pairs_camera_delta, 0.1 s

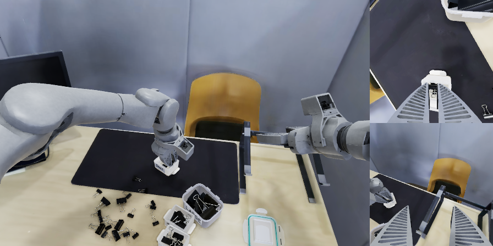R 256 32 757, -28 0 96, 94 -19 27, 88. L -49 141 980, 4 55 83, -61 67 -41, 16. Camera 800, 3 -76 -65

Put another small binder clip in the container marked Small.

R: position x=+0 y=+0 z=+0 rotation rx=-0.1 ry=-0.1 rz=+0.0 grip=+2 | L: position x=-3 y=+2 z=+3 rotation rx=+0.1 ry=-0.3 rz=+0.5 grip=+15
